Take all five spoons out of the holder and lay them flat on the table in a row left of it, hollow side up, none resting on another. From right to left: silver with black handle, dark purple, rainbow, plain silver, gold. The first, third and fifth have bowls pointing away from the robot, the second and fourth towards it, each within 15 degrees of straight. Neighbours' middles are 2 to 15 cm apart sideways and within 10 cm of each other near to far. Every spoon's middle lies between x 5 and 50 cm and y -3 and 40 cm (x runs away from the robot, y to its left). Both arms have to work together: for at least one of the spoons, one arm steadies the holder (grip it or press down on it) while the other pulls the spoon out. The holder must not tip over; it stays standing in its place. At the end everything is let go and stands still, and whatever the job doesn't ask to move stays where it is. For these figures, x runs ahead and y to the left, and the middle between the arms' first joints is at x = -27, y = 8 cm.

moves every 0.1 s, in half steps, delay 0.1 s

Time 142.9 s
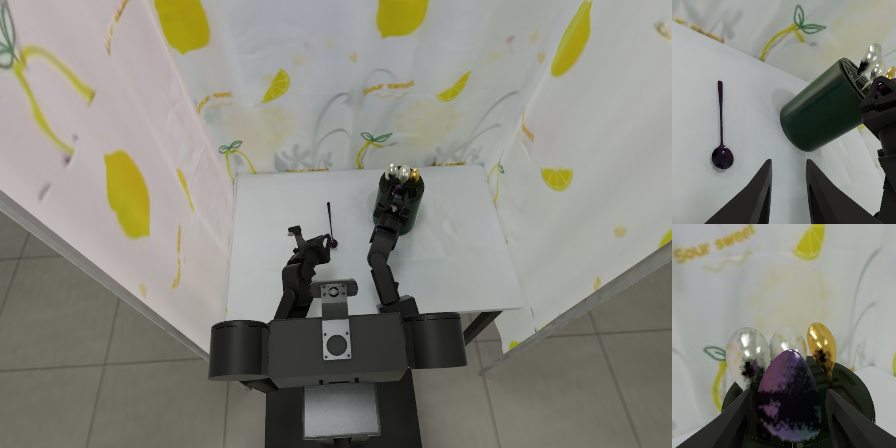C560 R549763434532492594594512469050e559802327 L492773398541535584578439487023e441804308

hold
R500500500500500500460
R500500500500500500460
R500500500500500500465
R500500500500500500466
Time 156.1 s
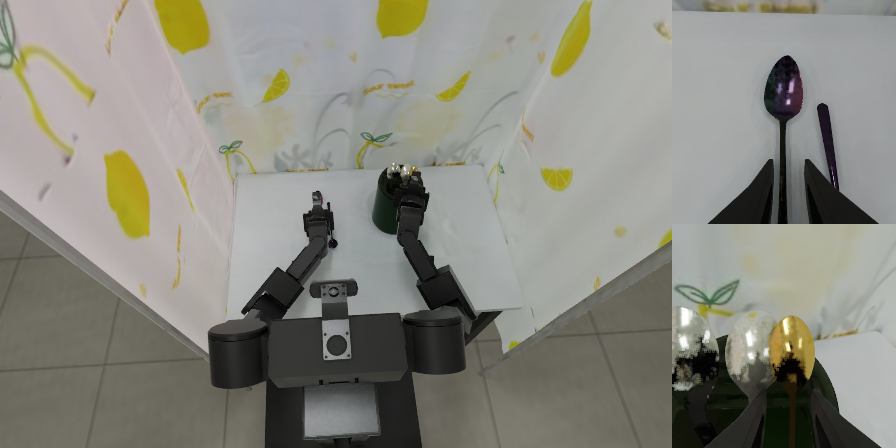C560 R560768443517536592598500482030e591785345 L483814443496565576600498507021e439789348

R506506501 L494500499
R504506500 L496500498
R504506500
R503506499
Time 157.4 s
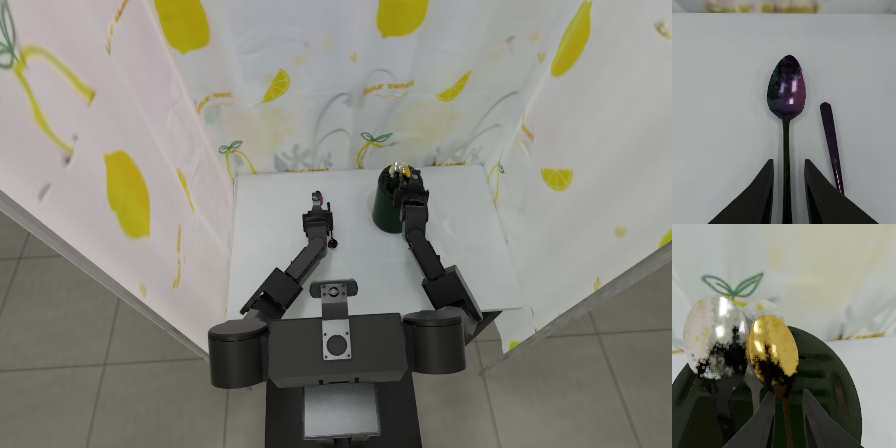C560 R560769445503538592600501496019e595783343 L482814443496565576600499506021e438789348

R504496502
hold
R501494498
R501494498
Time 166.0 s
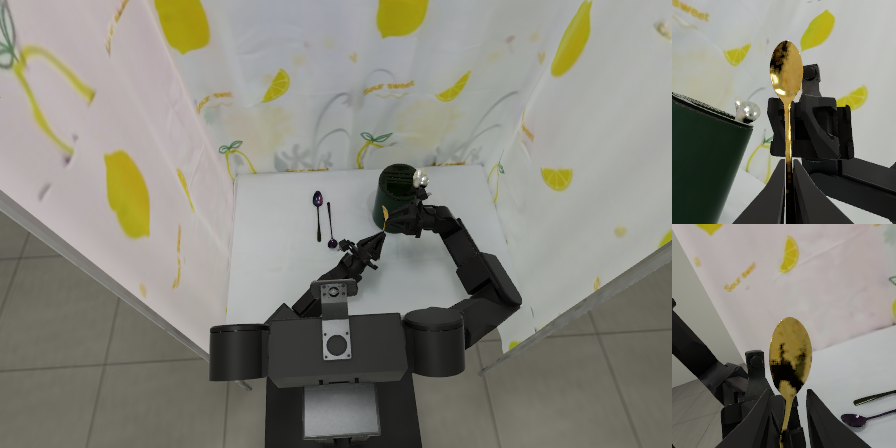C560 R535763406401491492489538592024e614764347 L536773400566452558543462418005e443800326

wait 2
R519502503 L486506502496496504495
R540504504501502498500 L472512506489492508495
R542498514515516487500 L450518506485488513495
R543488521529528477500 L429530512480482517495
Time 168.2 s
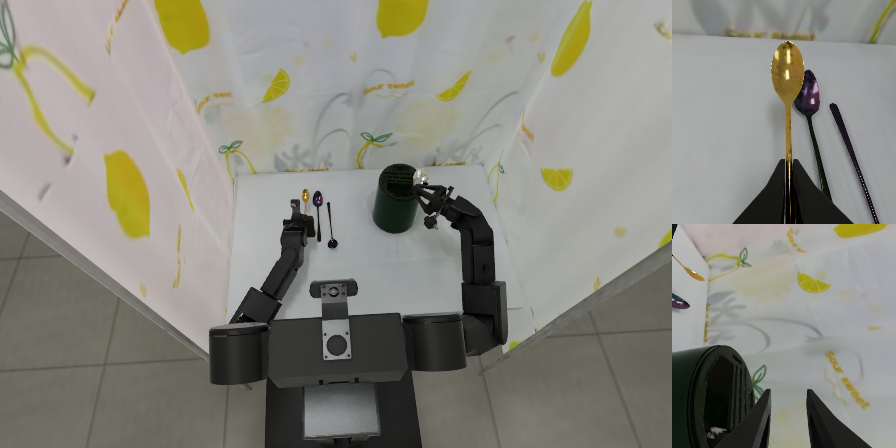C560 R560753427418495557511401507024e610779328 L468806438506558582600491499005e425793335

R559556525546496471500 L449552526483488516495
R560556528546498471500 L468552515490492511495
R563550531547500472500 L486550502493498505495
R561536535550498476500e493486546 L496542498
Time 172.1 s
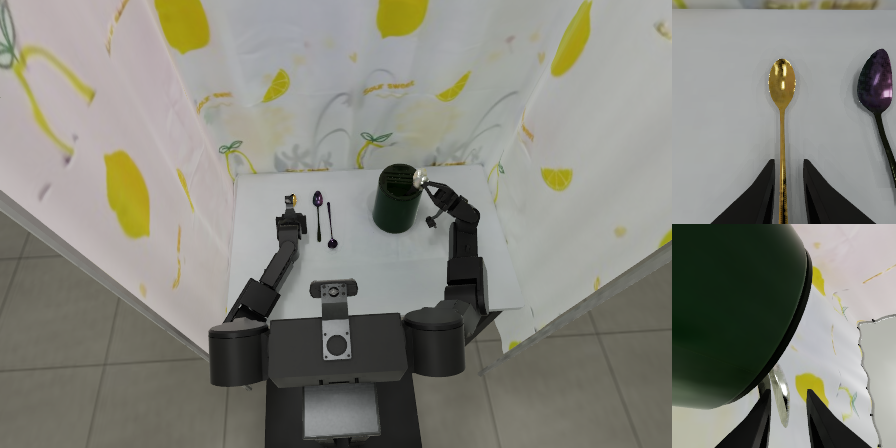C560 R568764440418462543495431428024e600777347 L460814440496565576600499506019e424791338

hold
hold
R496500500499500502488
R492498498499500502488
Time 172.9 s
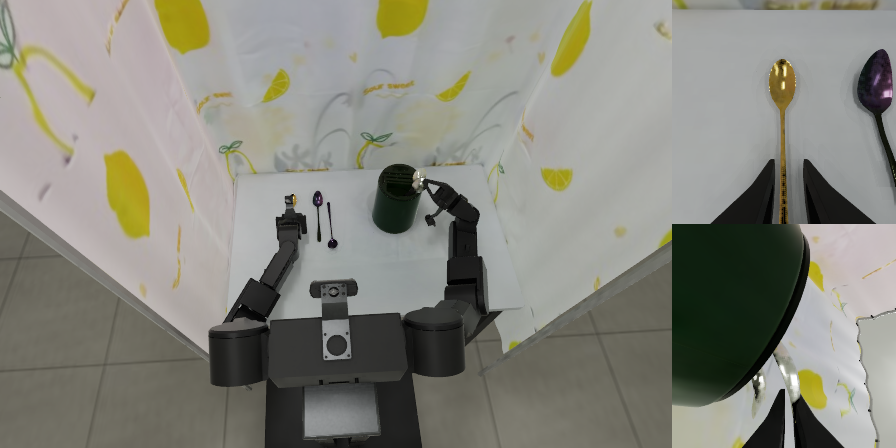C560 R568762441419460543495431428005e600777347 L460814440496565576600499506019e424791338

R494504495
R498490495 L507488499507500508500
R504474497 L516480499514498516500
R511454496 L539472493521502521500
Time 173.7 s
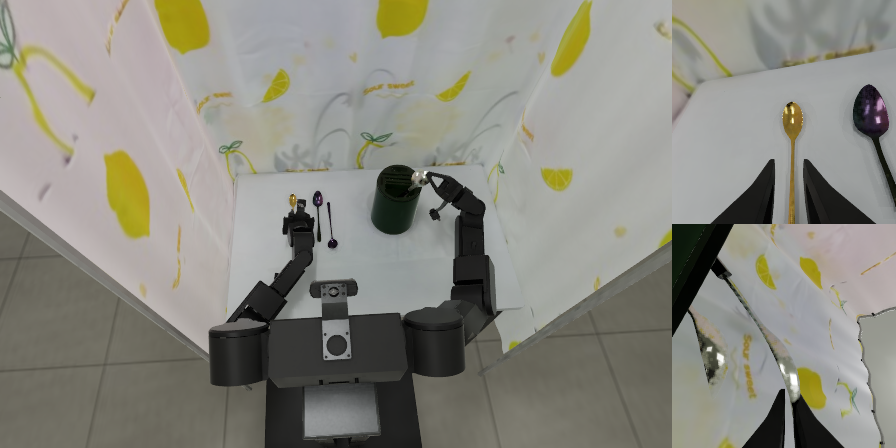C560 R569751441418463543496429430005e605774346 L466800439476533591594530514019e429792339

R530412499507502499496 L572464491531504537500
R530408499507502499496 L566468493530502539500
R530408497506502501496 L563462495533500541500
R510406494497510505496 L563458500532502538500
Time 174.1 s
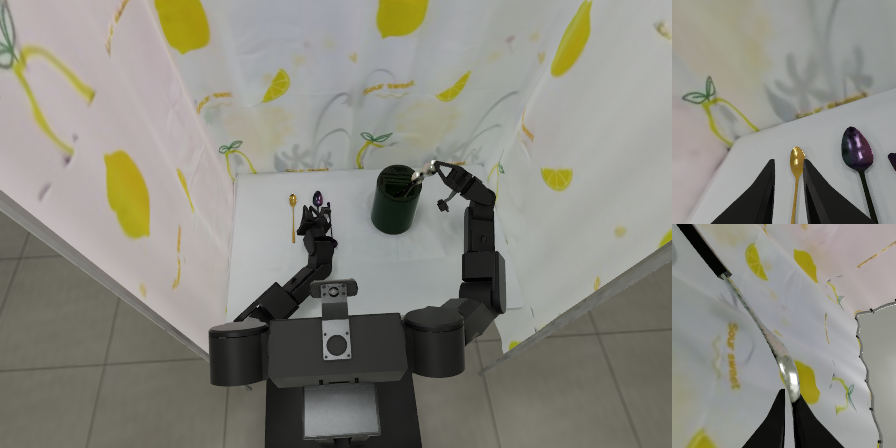C560 R573737441418463543496429430005e610770345 L477790436471499596582552525019e435792342

R489404490490516511496 L559454503531502540500
R448424470487516509496 L549454500535500542500
R427454468478520513496e520506461 L545456500533498541500
R410476460475520514496e507514468 L539458502531498540500
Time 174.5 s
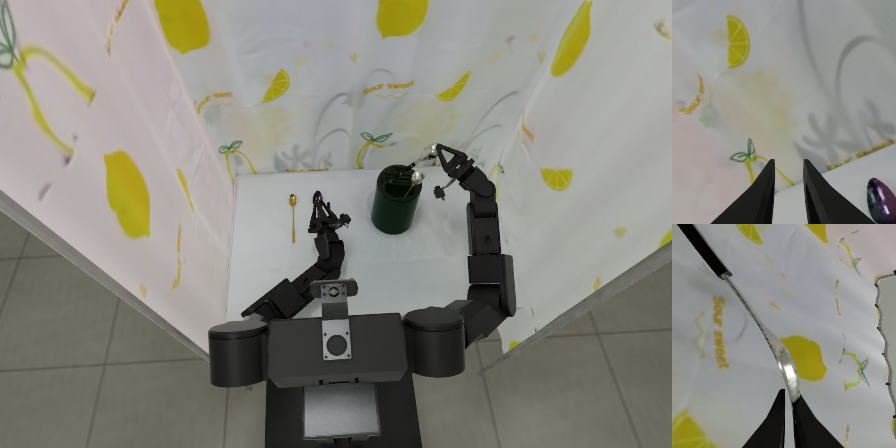C560 R568723443433462564495417445005e613768342 L487778434477464590562566542019e440790346

R403482461473518513496 L533454501534500539500
R400486459476516517496 L526452502535498542505
R396492462477516520496 L520452501535498542505
R395504464474516521496 L507452504534496539500
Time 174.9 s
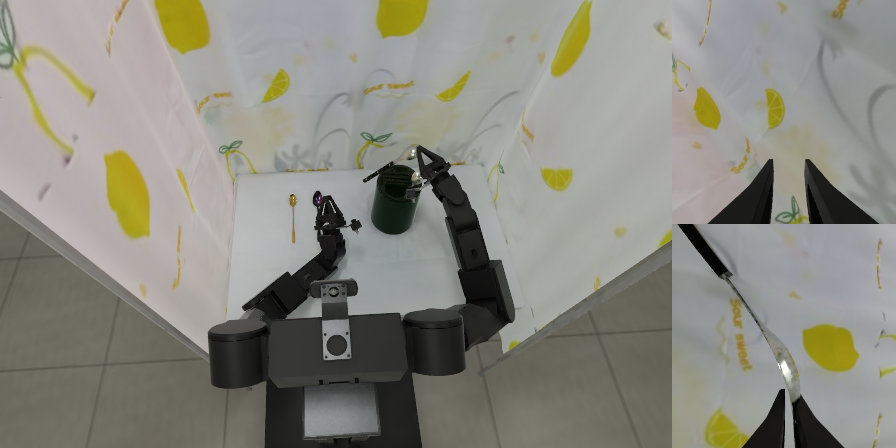C560 R552724440452473584496406467005e609773341 L494767431494435576542567561023e440787351

R399504465473516522496 L500450504536496540500
R406496469478516522496 L489448508536494540500
R410484473480516522496 L489446508536492540500
R424482478484512519496 L490444506537494538500
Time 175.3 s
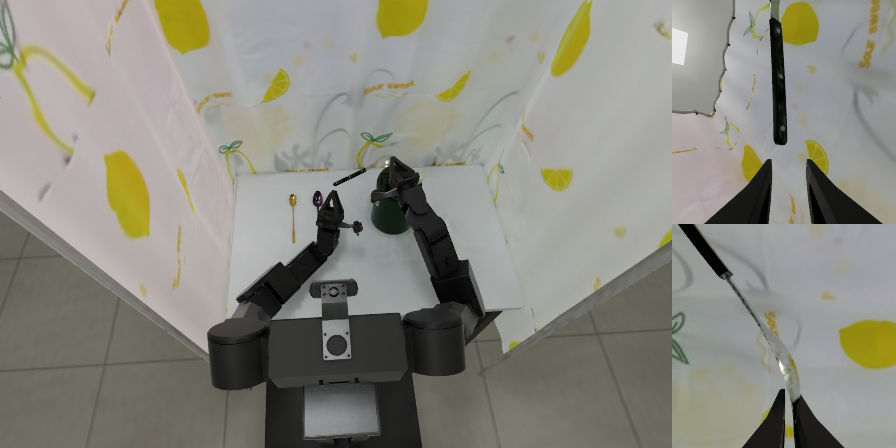C560 R536730436472490595505401491005e592781348 L498756428517418554522557579023e435782356

R434484481488510516496e408518537 L493444505535494537500
R453492488489508513496 L492450507532494534500
R460490491492504512496 L491450504529496528500
R480490495496504507496 L495458506522496520500
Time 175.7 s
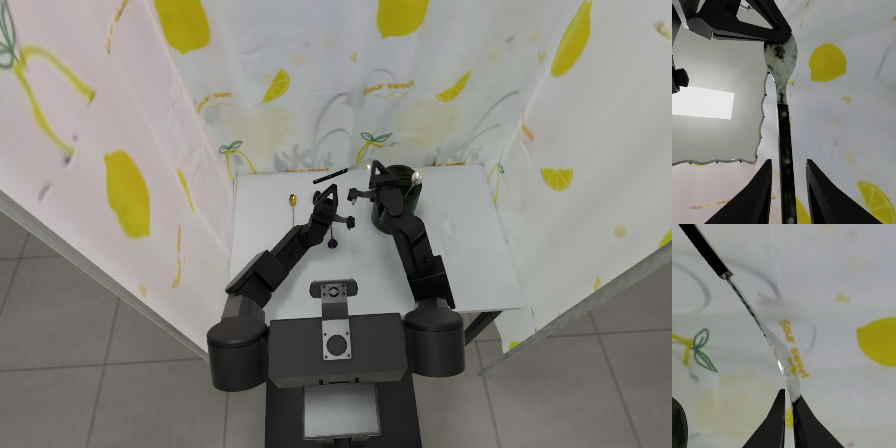C560 R526730434480498598513401500005e577785354 L498749427539415535508541591023e428776360

R491486496 L494462504517498515500
R503486499 L496476503510498507500
R504488500 L494484504
R504488500 L497490505
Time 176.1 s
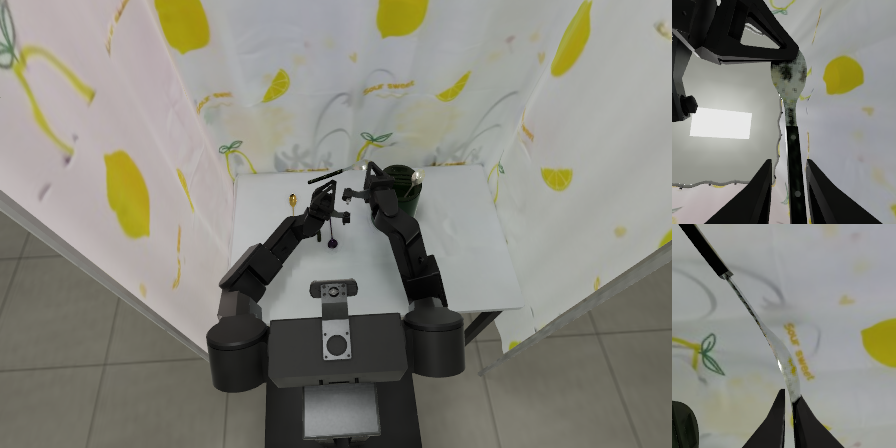C560 R524730434479498598514401501005e573786355 L498745427545415529505534594023e425773362

R504490500 L497490505
R504492500 L497490505
R502496501 L497492505
L498492504
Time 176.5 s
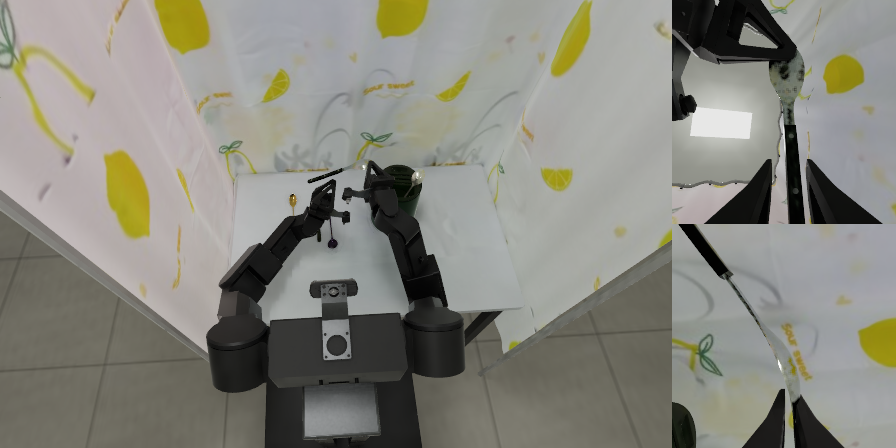C560 R524729434479497598514401500005e573786355 L498744427545415529504534594023e425773362

L501496503
hold
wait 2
R502502501490502502496 L501488507
R504506502480504504496 L503476513
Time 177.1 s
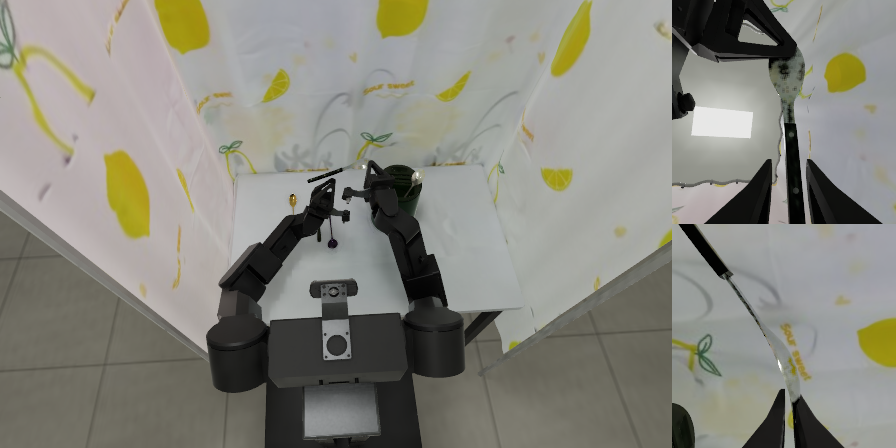C560 R525731434481501598513401504005e571785356 L498744428545415529504534594023e425772363

R501494503479506510496 L506470514
R499494502477506511496 L511474510
R499496502484504510496 L515482505
R499496506489504508496 L520484501
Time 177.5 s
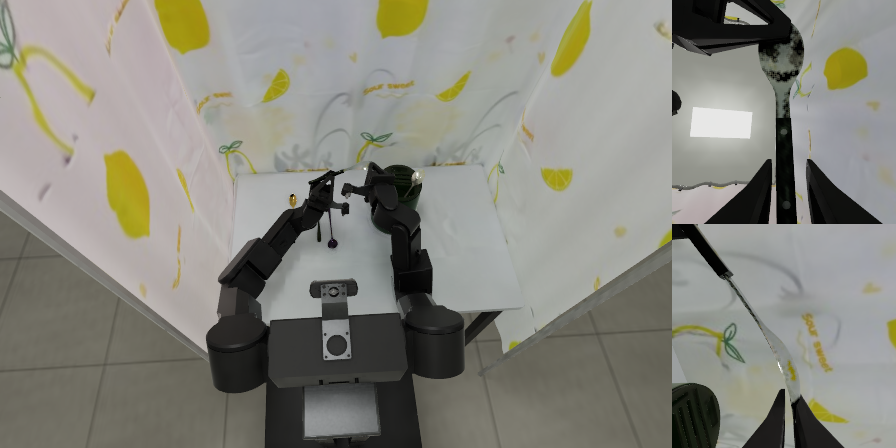C560 R525729433484513598518403516005e562785360 L497738431544415529502534594023e425769365

R500508504492502503496e504494506 L521484499
R496500504e521494504 L520484496
R497510505 L518494495
R495512506 L514500494
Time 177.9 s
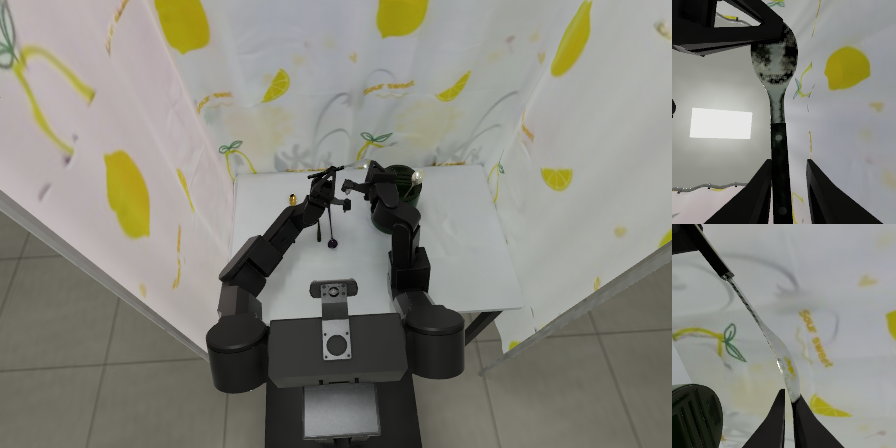C560 R526728433486514598521404517005e560784361 L499735432544415529502533594024e426768366

R495512506 L513502493
R497508505 L513502493
R498506504 L513502493
L512500495
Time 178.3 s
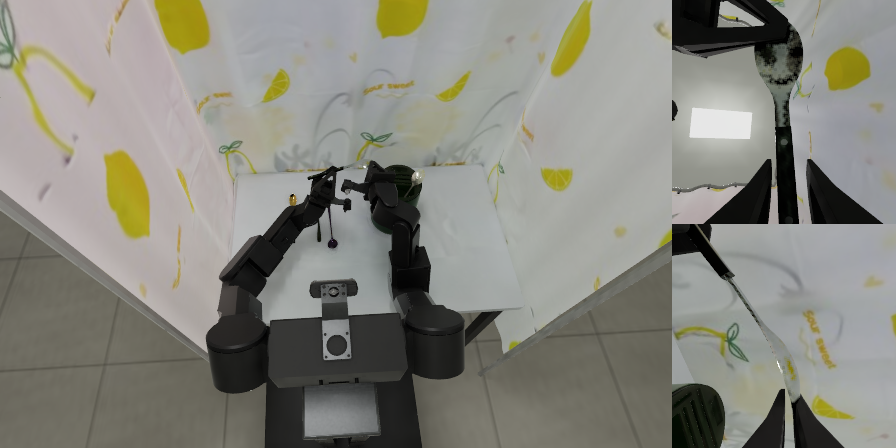C560 R525729434485516598520404519005e560784361 L499736432544415529503533594024e426768366

L506500496
hold
hold
hold
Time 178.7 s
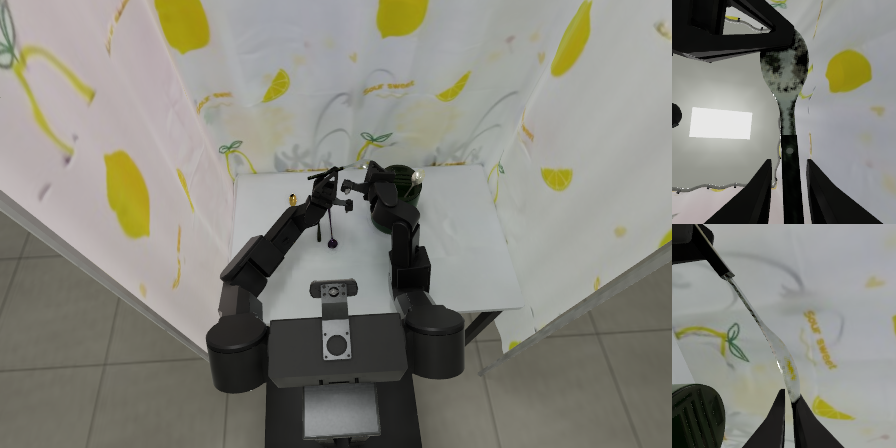C560 R525730434485516598520404519005e560784361 L500735432544415529504534594024e427768366

hold
hold
L500500500500500500476
L500500500500500500476
L500502500500500500489
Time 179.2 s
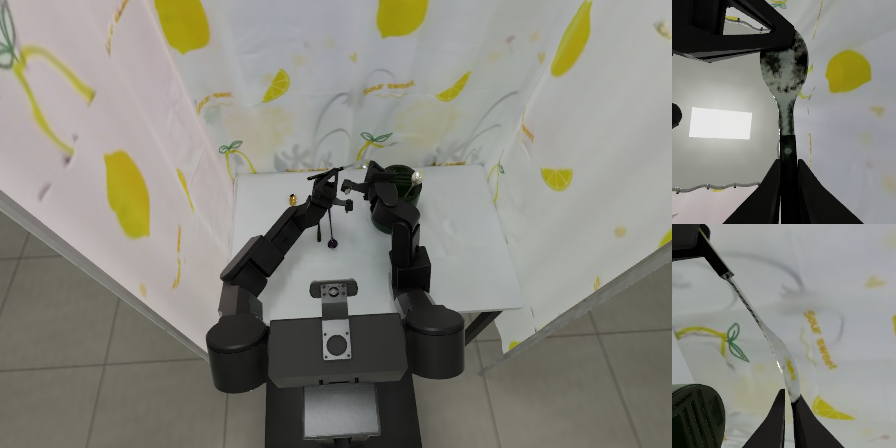C560 R525730434485516598520404519005e561784361 L500735432544415528504534594011e427768366

L500502500500500500490
L500502500499500502490
hold
hold
hold
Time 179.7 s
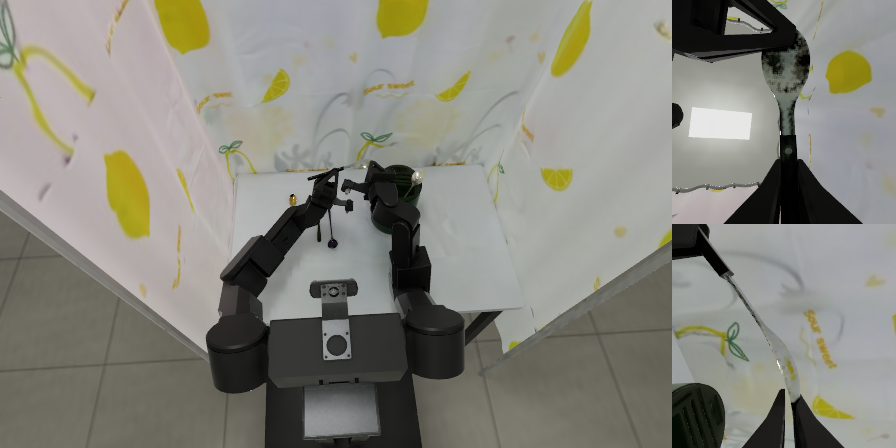C560 R525730434486516598520404519005e561784361 L500735431544415529504534594011e427768366

hold
R498500499500498500516
R498498499500498500516
R498498499500500500513
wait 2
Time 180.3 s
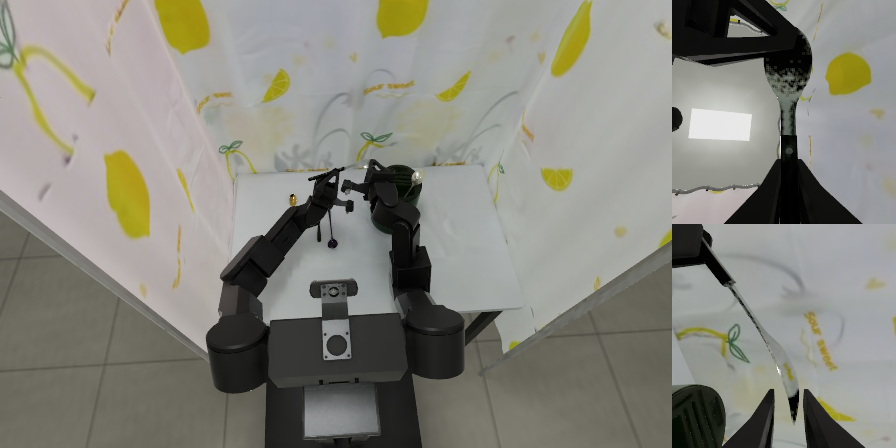C560 R525730434485516597520404519020e560784361 L501736431545415529504534594011e427768366

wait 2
R505496480
R509492460
R523510462504508524500
R537536476505514545500e515556420
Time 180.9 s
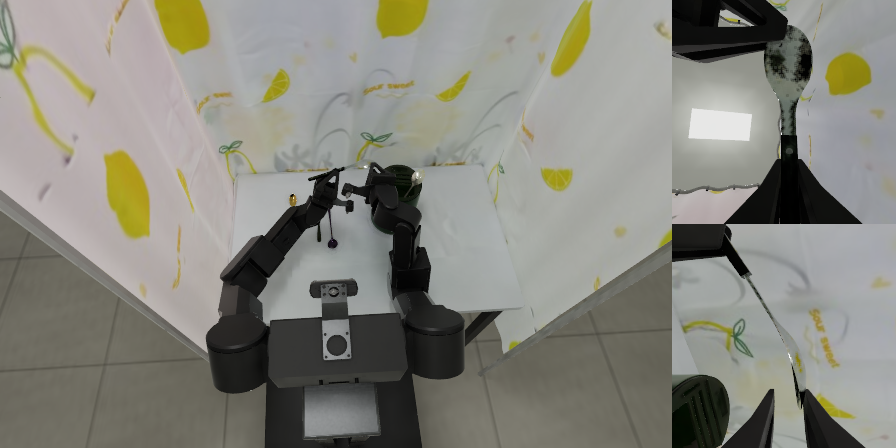C560 R526728430485514598526405517020e560787356 L501736431545415529504534594011e427769366

R553594497493520550508e518570388 L501508503494500490490
R560604514491524554508 L502520505486500484490
R561592521490526560508 L507542508476500477490
R551586523489524564505 L511552505470502470490
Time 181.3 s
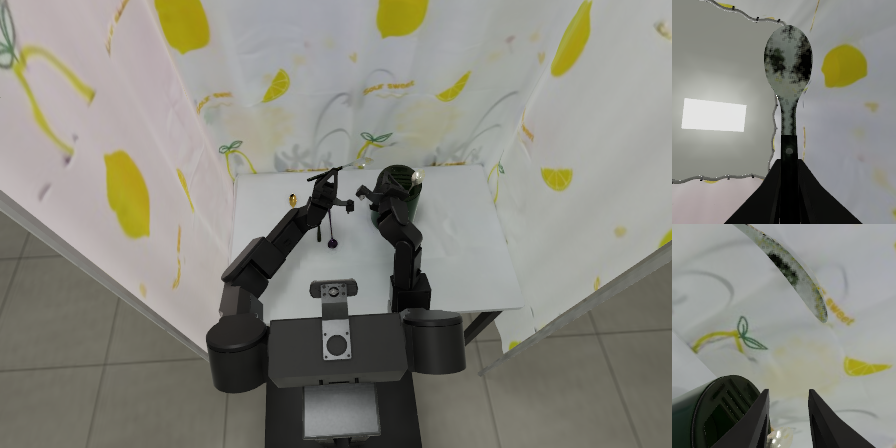C560 R537743431495510599564424511028e557797340 L499737432536413535508541591011e430772364

R545568518490524564507e452520449 L513562509464502464490
R547558512490524564505e467512463 L510568512460500460490
R547550510490524560507 L515572510458500459490
R547542510492526565505 L517572506460502460490
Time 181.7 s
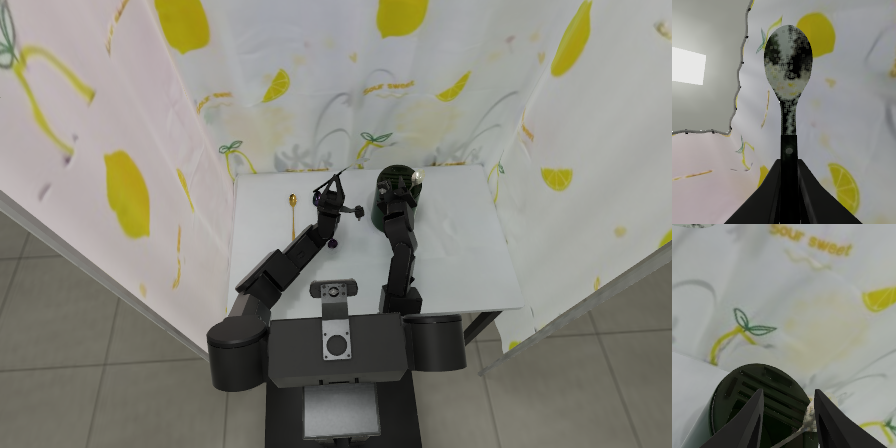C560 R547751434507513599592460499036e548800332 L500749435510420559525559577011e439779359

R540534509493524568507e455498496 L514568507460502460490
R526526506495514538505e509502500 L512542504478500478490e532516485
R530516508497514530500 L515540501478500478490
R518512504497508523505e509500504 L505528507482500482490e522508491
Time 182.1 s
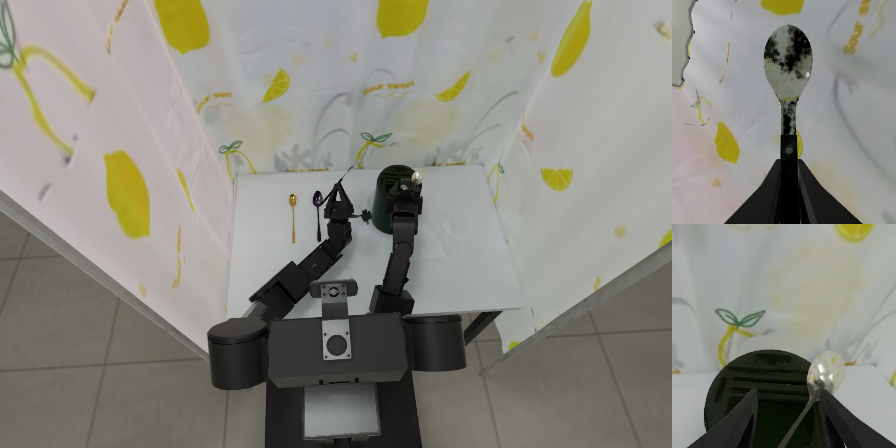C560 R554756435514520597599495487043e541800331 L499759437492435575540567562011e447785354

R523514507497514537505e495496511 L520538496479502479490
R515510505498508526500e512498508 L511532501482502482490e525512486
R522512509497512532500 L517538497478502476490
R533514510498518544500 L511550505468502462490
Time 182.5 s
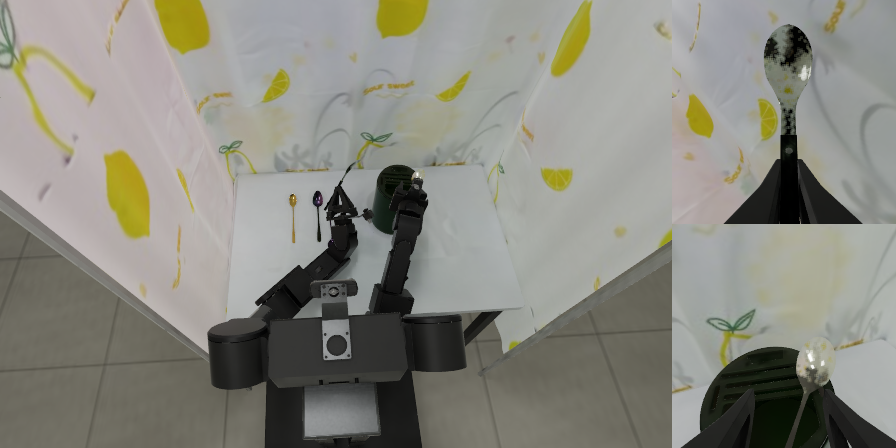C560 R558759436516525595596518479047e541800333 L501767438484449584551569552011e451787352

R522508509498512530500e505494516 L517532497480502477490e529512483
R513512509497510530500e519498516 L515532496478502476490
R517512520497506519505 L505548507465500463490
R519516529498506513505 L513554502463500457490
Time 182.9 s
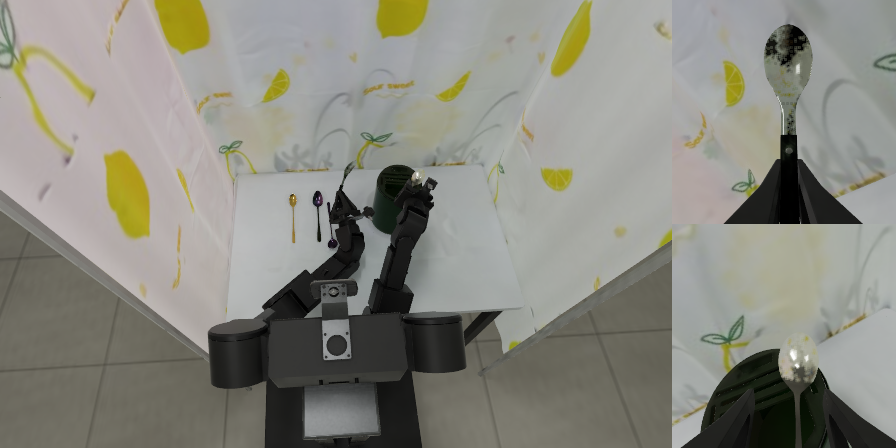C560 R561761437518530594588539471049e542799336 L501777440475474593566565536011e456789349

R517508524501504507500e539498517 L518552500464500455490
R511508510e553502506 L512552504464500455490e517496502
R506502501499500493500e539502502 L505526503479500474490e498488517
R498508499 L513514504485504481490
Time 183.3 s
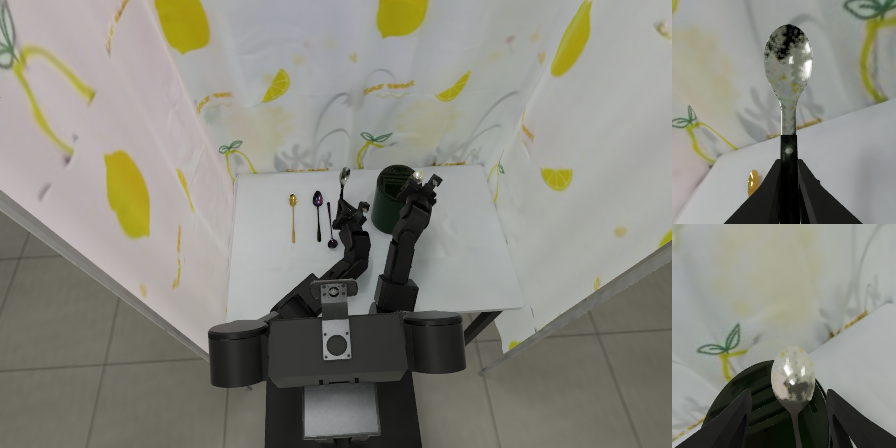C560 R564760441519529594585542469051e547798338 L504789440472507596584550521011e461790348

R496510498e513502495 L504508509488502483490e495488520
R499512497e522502495 L501520507484498479490
R501508498 L507536513471502468490
R505504498e522500500 L503520508481500479490e496490513
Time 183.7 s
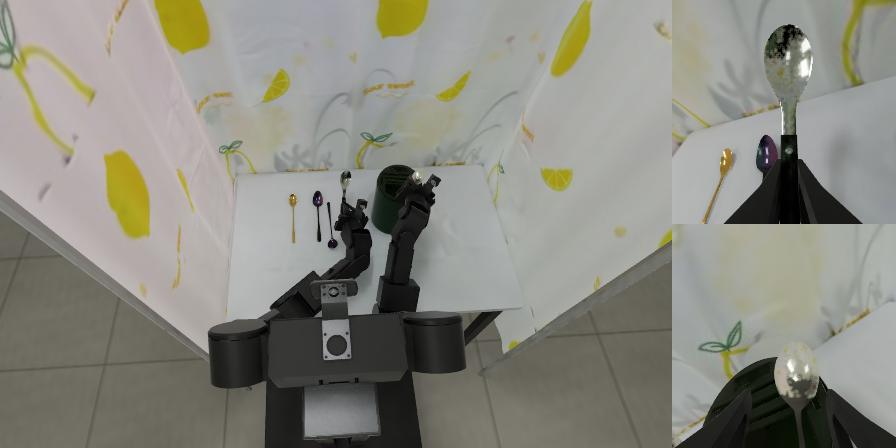C560 R564761441519530594586542470051e549798338 L505797441476529593592536512011e461788350

Re526500502 L503520508482498473490e495488515
L513534513473504464490
L505540513467500463490
L496550512469496463490
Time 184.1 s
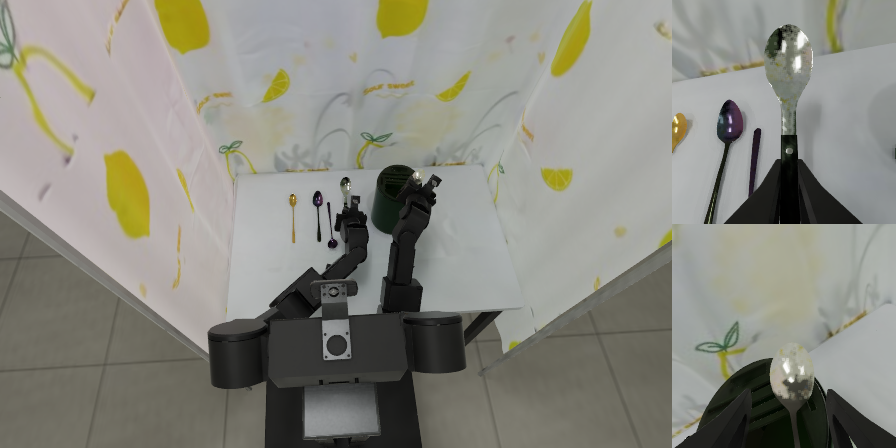C560 R564761441519530594586541469051e553798338 L506807441487554583599514506011e460787351

Re530498503 L501520512487498480490e494488517
Re536498504 L505530507486498484490e492486521
L504534511490504493490
L484546510494498499490
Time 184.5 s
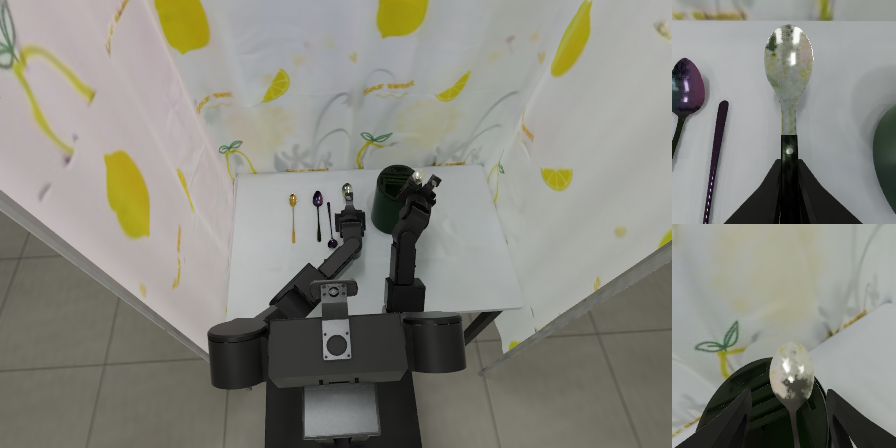C560 R564761440519530593586541469051e556798338 L510812442498564577600498505011e460786352

L480544504
Re527496504 L487538498
Re530496503 L493534496e492494507
R502496501 L493534496e490492511
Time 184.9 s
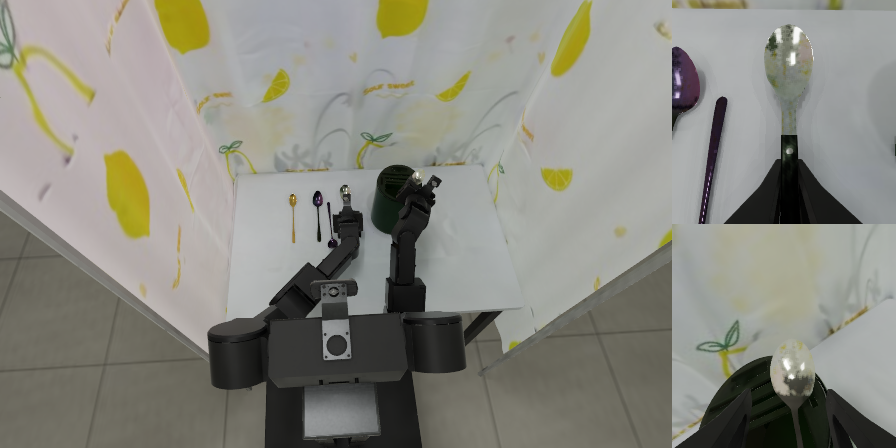C560 R563762441519530594586542470051e557798339 L509819443498566575600495507011e460786352

L492516503502502510490
L485502508501500507490
L486502506
L486502506
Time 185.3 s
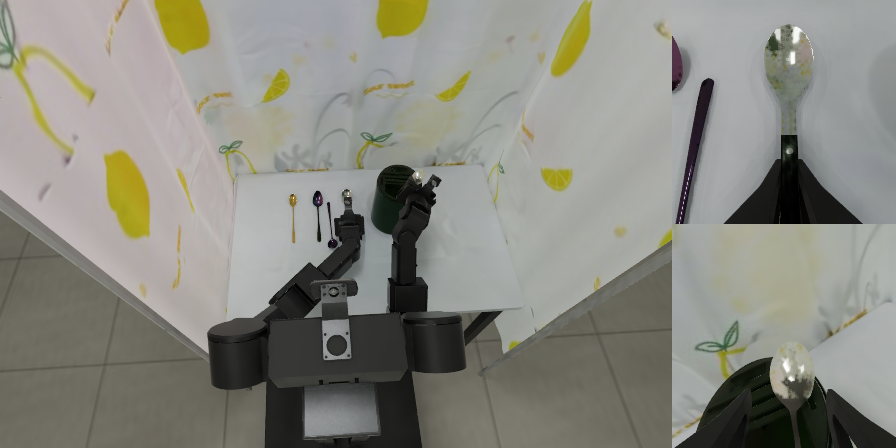C560 R564762441519530593585542469051e559798339 L509821442498566575600497506011e460786353

L490502506
L488502505
L491502504
L495502502
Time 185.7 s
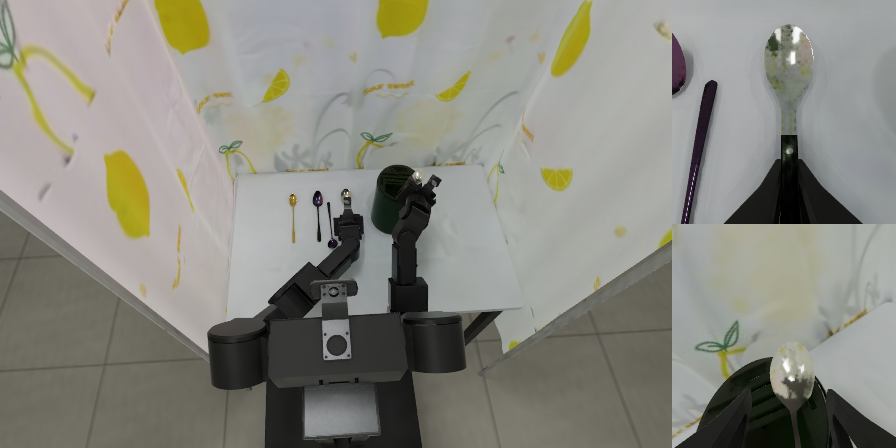C560 R564762441519530593586542469051e559798339 L508821443497565575600499506011e459785353

hold
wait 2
R503504508491504496505 L497500501500500500516
R505506518482510491505 L497502501500498500516
R505502530481512488500 L497502501500498500513
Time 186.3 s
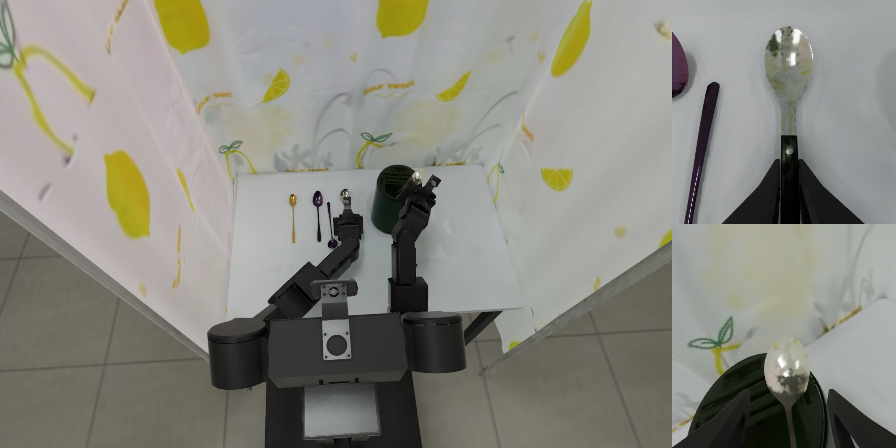C560 R565765441523537590585536463055e559797341 L508821443496565576600499506023e459785354

R502492537484512488500
R504504538487508489500 L501488494e488492512
R503514539489504495500e514478536 L503474490e481490515
R508514533493504496500e518482527 L503462490
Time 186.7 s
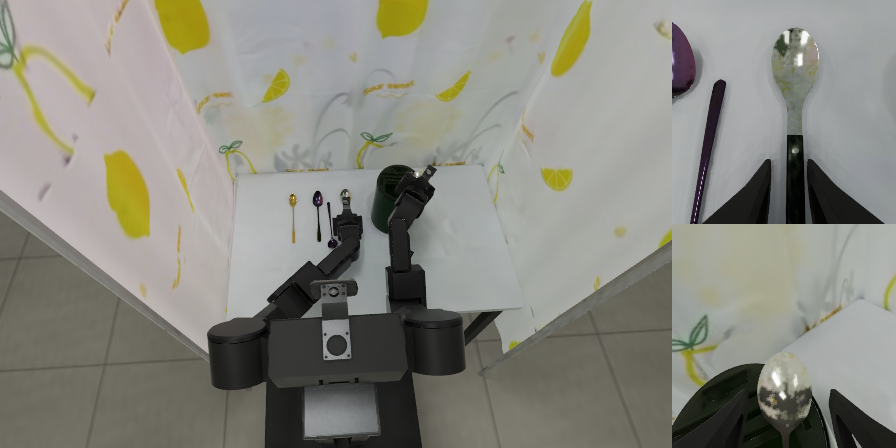C560 R566766447532544584585527454055e560793348 L507820442494567574600500508024e458784355

R512502530 L510454489505504498500
R505498518 L514462494506504496500
R500498509 L512476499504502497500
R501492507 L506488501
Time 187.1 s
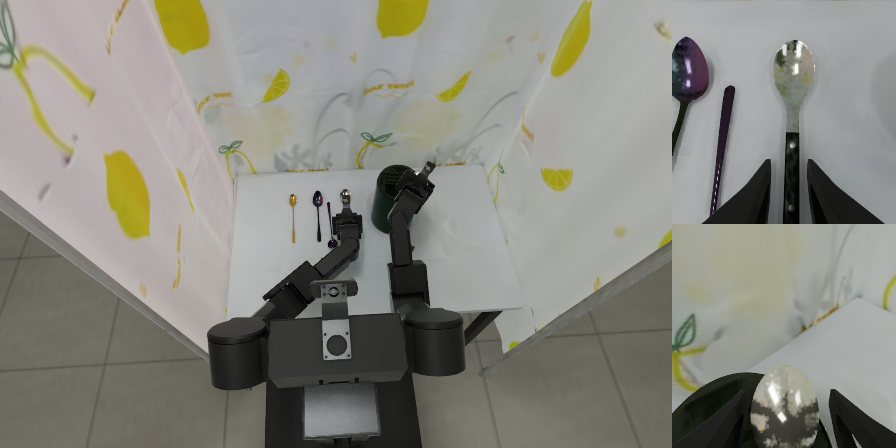C560 R567768450533544583585525453055e562792350 L507815441495566575600500507024e456784356

R499492506 L506490501
R500492504 L506492501
R499492506 L506492501
R500492504 L507494499
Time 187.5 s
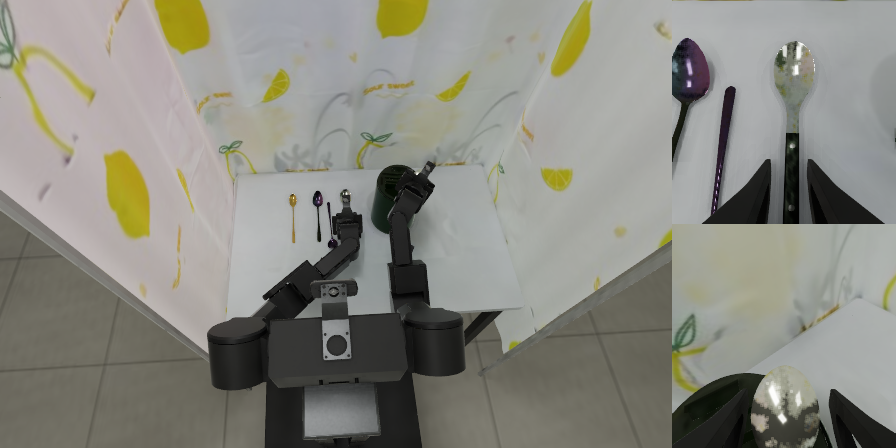C560 R567767450533544584585525453055e562791350 L507815441495566575600500507024e456784356

R501496503 L506492501
L504494500
L504496500
hold
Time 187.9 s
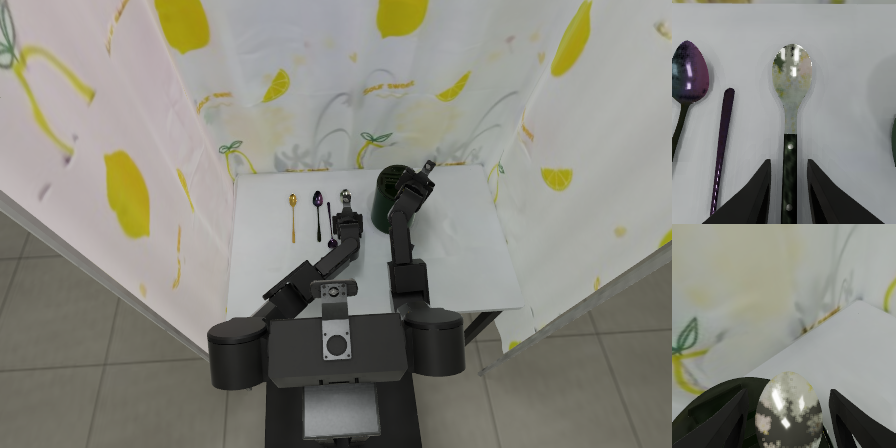C560 R567767450533544584585525453055e562791351 L508814441495566575600500507024e456784356

hold
hold
R500500500500500500460
R500500500500500500460
R500500500500500500460
